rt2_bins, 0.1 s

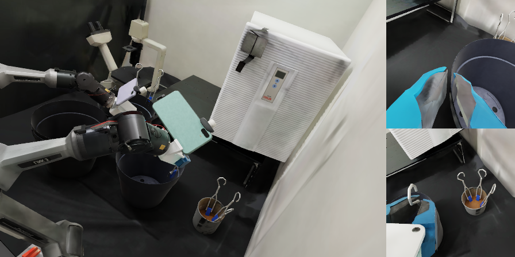R 294 -394 296, 78 -22 -59, -40 -89 -20, 5. L 451 -222 174, 38 -79 -49, -84 -52 18, 2. Camera -262 -538 775, 81 21 -55, 42 -86 28

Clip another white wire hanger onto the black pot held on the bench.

0 128 127 127 129 129 127 255 128 128 128 128 128 128 255
